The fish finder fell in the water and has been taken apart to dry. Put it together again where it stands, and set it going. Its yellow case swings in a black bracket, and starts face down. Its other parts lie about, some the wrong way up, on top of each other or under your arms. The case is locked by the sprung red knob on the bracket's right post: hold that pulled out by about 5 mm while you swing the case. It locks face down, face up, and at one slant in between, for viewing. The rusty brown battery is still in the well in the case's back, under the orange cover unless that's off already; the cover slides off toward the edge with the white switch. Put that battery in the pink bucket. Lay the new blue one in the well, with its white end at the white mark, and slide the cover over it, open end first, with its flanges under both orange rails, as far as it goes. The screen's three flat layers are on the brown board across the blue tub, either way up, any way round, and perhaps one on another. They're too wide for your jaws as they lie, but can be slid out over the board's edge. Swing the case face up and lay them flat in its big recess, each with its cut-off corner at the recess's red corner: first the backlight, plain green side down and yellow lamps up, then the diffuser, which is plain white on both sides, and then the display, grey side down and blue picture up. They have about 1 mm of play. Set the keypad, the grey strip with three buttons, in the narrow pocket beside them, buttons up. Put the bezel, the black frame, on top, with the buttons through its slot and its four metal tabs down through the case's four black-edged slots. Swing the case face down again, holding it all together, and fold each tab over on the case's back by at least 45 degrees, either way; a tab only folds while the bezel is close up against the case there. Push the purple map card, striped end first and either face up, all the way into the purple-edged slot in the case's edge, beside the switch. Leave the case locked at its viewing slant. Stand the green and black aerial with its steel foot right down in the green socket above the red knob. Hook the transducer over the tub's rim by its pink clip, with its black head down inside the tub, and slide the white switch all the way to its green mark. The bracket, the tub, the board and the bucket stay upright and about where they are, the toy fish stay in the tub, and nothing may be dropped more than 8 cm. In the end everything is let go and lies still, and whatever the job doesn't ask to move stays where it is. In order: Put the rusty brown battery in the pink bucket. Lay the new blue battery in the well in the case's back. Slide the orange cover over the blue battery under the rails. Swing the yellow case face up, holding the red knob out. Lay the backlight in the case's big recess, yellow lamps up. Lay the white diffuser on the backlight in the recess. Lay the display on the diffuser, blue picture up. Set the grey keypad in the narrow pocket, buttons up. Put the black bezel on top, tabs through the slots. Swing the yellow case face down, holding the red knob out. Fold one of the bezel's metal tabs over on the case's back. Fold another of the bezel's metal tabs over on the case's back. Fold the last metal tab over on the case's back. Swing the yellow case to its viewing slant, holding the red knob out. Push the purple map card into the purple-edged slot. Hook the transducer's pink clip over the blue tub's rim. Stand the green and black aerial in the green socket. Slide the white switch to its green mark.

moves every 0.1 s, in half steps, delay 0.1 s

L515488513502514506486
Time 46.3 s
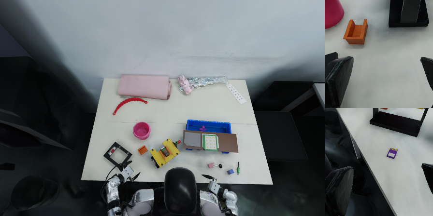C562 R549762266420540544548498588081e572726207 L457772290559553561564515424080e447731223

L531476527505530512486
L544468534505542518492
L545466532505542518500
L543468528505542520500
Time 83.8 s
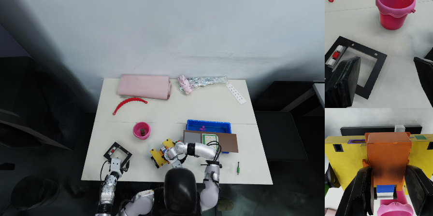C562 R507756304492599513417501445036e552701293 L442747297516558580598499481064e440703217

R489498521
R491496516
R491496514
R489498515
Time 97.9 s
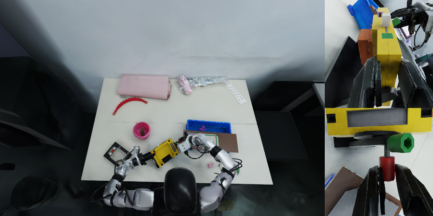C562 R525760325444581518451450572017e577712281 L488760308590509543530415456021e437727252

L492516502457500474490
L494516500459500474490
L494512500471500483490
L494512498473500483490
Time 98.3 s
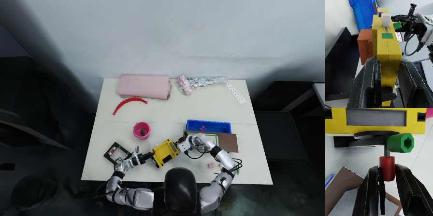C562 R525760325444581518451450572017e577712281 L487761308591505541516404475021e439729256

L496512500469500481490e519522511
L496510498473500485490e516522507
L496510498473502483490
L496510498469502481490
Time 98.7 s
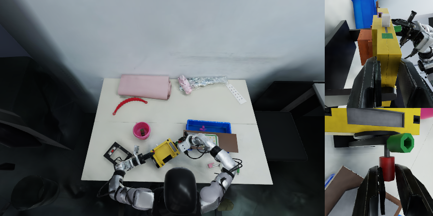C562 R525760325444581518451450572017e577712281 L487763309591502541506401490021e442732258

L496510498475502485490
L496504498486500493490
L496502498
L496502498
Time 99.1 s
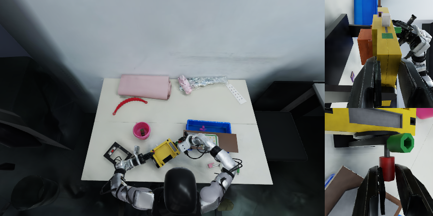C562 R525760325444581518451450572017e577712281 L487764308591500540500400500021e443733260

L496502498
L496502498
L496502498
L496500498
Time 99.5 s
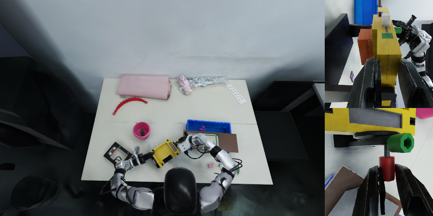C562 R525760325444581518451450572017e577712281 L487764308591500540500400500021e443733260

L496500498
L496500498
L496500498
L496500498
L496500498
L496500498
R498498500502500500522 L496500498
R496498498502500500522 L496500498
R512476491502498500518 L496500498
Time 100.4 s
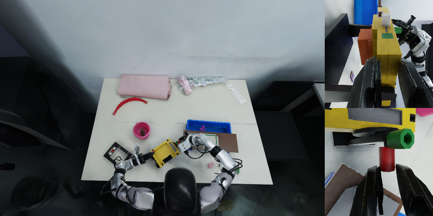C562 R529761328448582523455451575035e579711280 L487764308591500541500400501021e443733260

R507452472500488504500
R528448463506498504500
R530456455512504505500
R518470455512504505500
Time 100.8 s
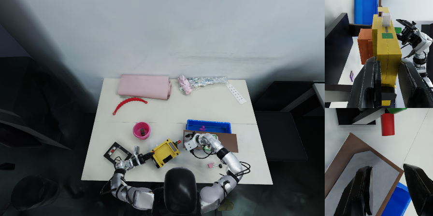C562 R541752325453582532459448575038e586705272 L487764308591500540499400501021e443733260

R512482453514504505500
R524488453518510505500
R520492459514508503500
R516498459516508503500
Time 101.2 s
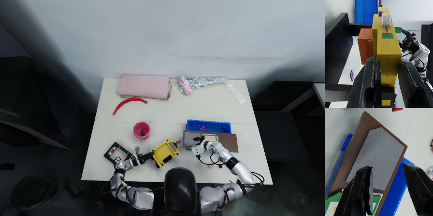C562 R549750320458579545467441574038e591700262 L487764308591500540500400501021e443733260

R524506459518512503500
R520510459514508503500
R520516459514508503500
R526522457516510503500
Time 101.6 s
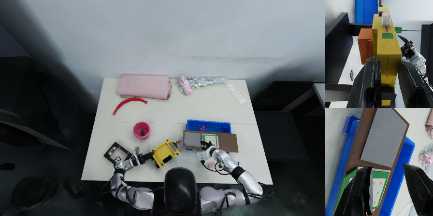C562 R559750315467572561476432569038e593695251 L487764308592500540500400501021e443733260

R526524459512510503500
R518530459514510505500
R520534461514512505500
R528538459512512503500
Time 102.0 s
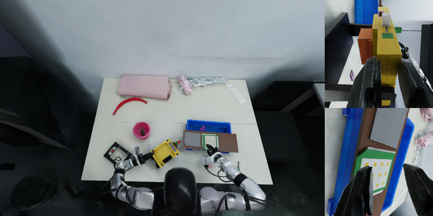C562 R568752311476566571482425564038e592692247 L487764308592500540500400501021e443733260

R516536465508508506500
R509534468504506506500
R505534470502504506500
R499530472500502506500
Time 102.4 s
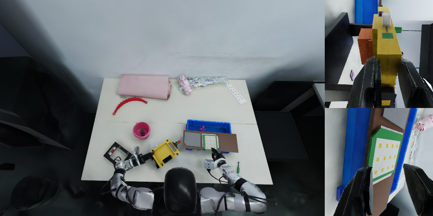C562 R574756309483560578486420558038e592691245 L487764308592500540500400501021e443733260

R495528474498500508500
R489528476498500508500
R485528477496500510500
R483526479496498510500
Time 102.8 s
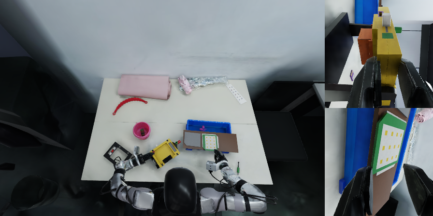C562 R577757307487557581487418556038e592692245 L487764308592500540500400501021e443733260

R485526477494498510500
R485528477494498510500
R481526479494498510500
R477522481494496510500
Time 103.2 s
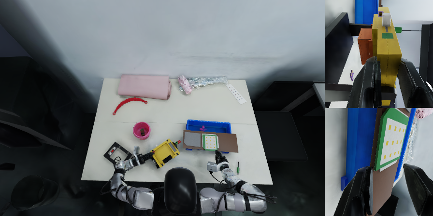C562 R579758307489555583488417554038e593692246 L487764308592500540500400501021e443733260

R475520481492496510500
R475522481490494510500
R475522481490494510500
R475522481490494510500
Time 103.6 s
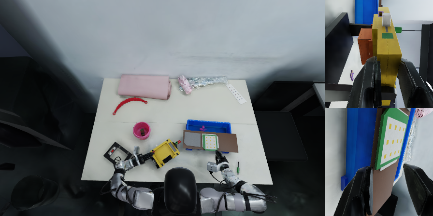C562 R578759306488556582489417555038e593693246 L487764308592500540500400501021e443733260

R479516485494496508500
R486508491496498504500
R490504494
R496502498
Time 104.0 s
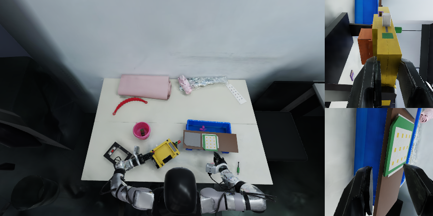C562 R576760304485557580491418557038e593693246 L487764308592500540500400501021e443733260

hold
hold
hold
hold
R502500500500500500539 L488500497500500500523
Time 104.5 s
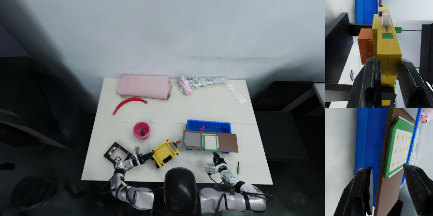C562 R576760304485558580491418557038e593694246 L487764308592500540500400501021e443732260

R500500500500500500539 L478500491500500500523
R495516524500498500525 L467500485500500498516
R488532549500496500506 L469502479
R491534560 L469502481
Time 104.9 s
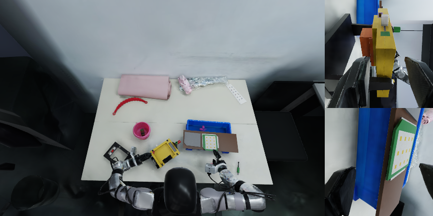C562 R573764307482559579491419558075e593697248 L480764306591501540501400501043e442731260

R502530548 L485504487
R506530534 L500504492
R505530520 L506502496
R507528512 L506502498
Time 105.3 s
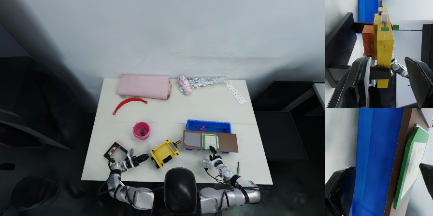C562 R573771313483559579490419558075e594704253 L478764305592501540501400502043e441730259

R506514506 L508502498
R506510500 L508502498
R501510476 L506502500
R500510460 L504500500
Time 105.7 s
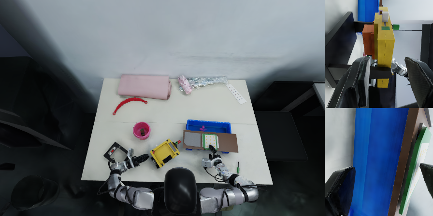C562 R573771315483555582490417554076e594706254 L478764305592501540500400502043e441730259

R500510460
R499508476
R499508488
R500496490
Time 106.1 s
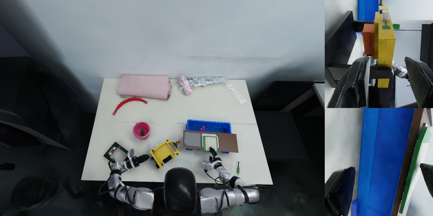C562 R574771311484555582489417554077e594705253 L478764304592501540500400502043e441730259

R500486490
R500480492
R498476498
R498480502
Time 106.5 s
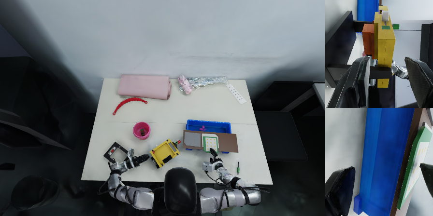C562 R574769309485558580488419557077e594703252 L478764304592500540500400502043e441730259

R496484504514494507500
R496486506529488511500
R496486504537484512500
R494486504539482512500
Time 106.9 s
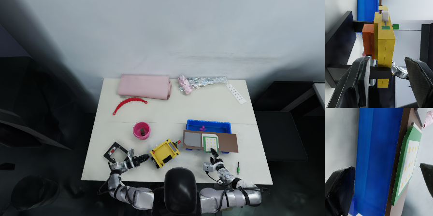C562 R573767309476545586490411544077e594705252 L478764304592500540500400502043e441730259

R496484504541482514500
R496484502541482514500
R498484500541482512500
R500484500539482512500
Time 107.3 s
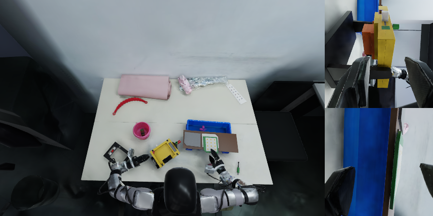C562 R572766310466524591494403523077e594711253 L478764305592500540500400502043e441730259

R500486500539482512500
R502486500539482512500e488552501
R504490500526490507500e492534496
R506488504514496501500
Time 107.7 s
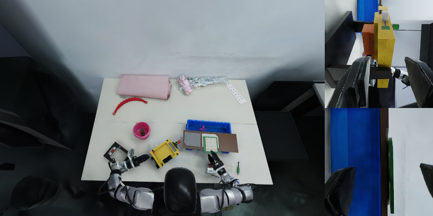C562 R571765309456503590501400504077e592718253 L478764305592500540500400502043e441730259

R506484508508500500500
R504492506
R504492504
R502494504
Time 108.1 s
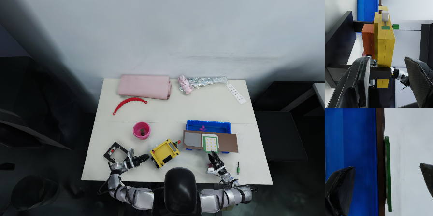C562 R572764310455501590500400501077e592719253 L478764305592500540500400502043e441730259

R502494504
R502496502
R502498502
hold
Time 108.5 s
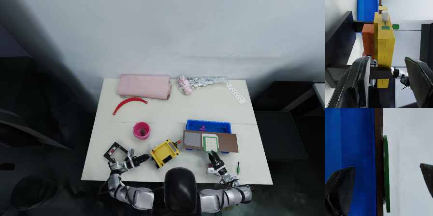C562 R572764310455500590501400500077e592719253 L478764305592500540500400502043e441730259

hold
R506500502500502498460 L500500500500500500489
R510500504500504498460 L500502500500500500489
R508500504500504500460 L500500500500500500494
R506500504500504500460
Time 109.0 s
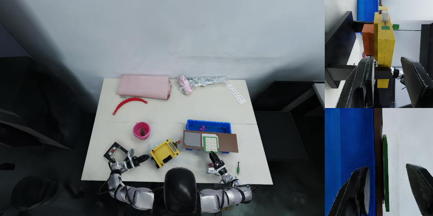C562 R572764310456500590500400500032e592719253 L479764305592500540499400502033e441730259

R504500502498502500469
R502502502498502500486
R504480494 L496474490514504495500
R503458488 L493446478528506489500
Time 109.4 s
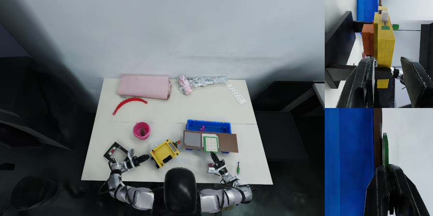C562 R573763310456501590500400501004e592718253 L478763304592499540499400501033e441730259

R473454487510494500500 L501436482532512491500
R438466491518488499497 L512442493532516497500
R422478493522484499497 L516452501526518501500
R418478492524482497497 L520460501524518505500
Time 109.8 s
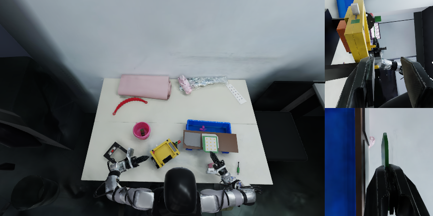C562 R567756309453495588499400493004e593715252 L479754302594490531495402483033e439727257

R416480494526482497497 L522464503522520507500
R414478494528482495497 L524466505522518507500
R412478494528482495497 L533468515522518509500
R412476494528482495497e488536501 L541468522523516511500
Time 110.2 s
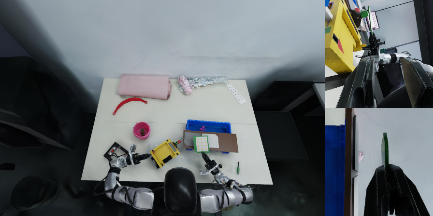C562 R551753308444483581498403478004e592720253 L485747304598490518496405469033e439725261

R414476494526482497497e486538503 L545468528525514511500
R414472494528480497497 L552472534523514511500
R412470494530480497497 L560470539525512511500
R414472492528482495497 L560472541523512513500
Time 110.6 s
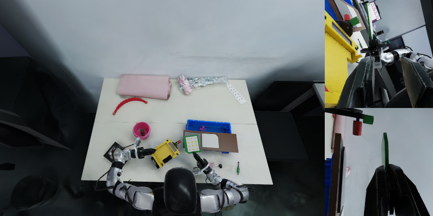C562 R537750307435473571498407463004e589726255 L494741310600495508499410456033e441724267

R415476490526482497497 L553482530516508509500
R423478489524482497497 L545488522512506507500
R434482491520484497497 L537494516508504506500
R448486490518488497497 L533492513506504504500
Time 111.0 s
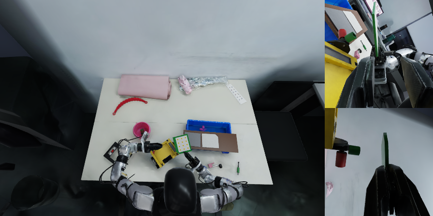C562 R526747307429467563500412453004e586730258 L501739314600498505501414450033e444725272

R456486492514490499497 L527492511506504502500
R472490493510494502497 L522494507
R484492495506496502497 L522496505
R490492494 L522496503
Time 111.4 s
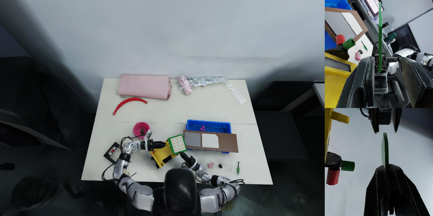C562 R522746307427465559500414448004e584732260 L505739315600500503502414449033e446725274

R492492494 L522490503
R492492494 L518488503
R492492494 L518488501
R492492494 L518490501
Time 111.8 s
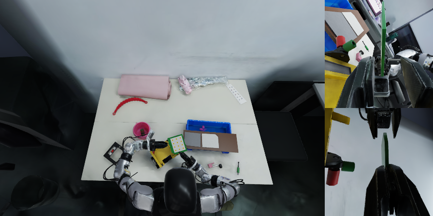C562 R522746306427464558500415448004e584732260 L507740315600500503502414449033e447726275

R494494496 L518488501
R498496498 L512488501
L508488502
L506488502
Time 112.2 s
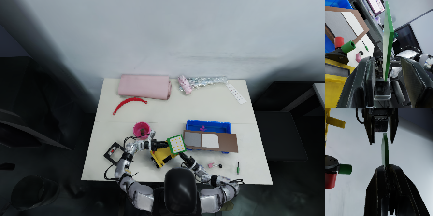C562 R521746306427463557501415447004e583732260 L509740315600500503502414449033e447727275

L506488502
L504488502
L504488502
L504490502
L502494502
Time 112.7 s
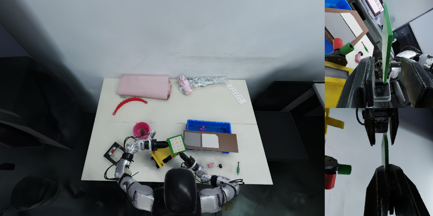C562 R521745306427463557501415447004e583732260 L509739315600499503501415448033e448727275

L502496500
hold
hold
hold
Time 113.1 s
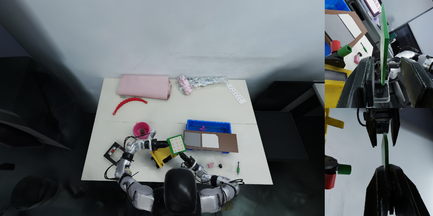C562 R521745306427463557501415447004e583732260 L510738315600499503501415447033e448726276

hold
L502500502498500502495
L506498506496502502495
L504498504496502500490
L502502502498500500490
L500504500498500500490
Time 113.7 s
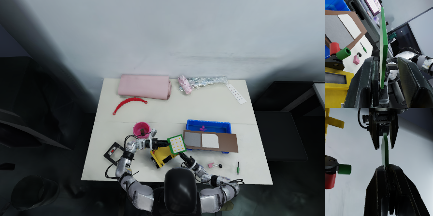C562 R521745306427463557501415447004e584732260 L511738316600499502501414449019e448726277

L500502500500500500490
L500502500500500500492
L500502500500500500494
L500502500500500500495
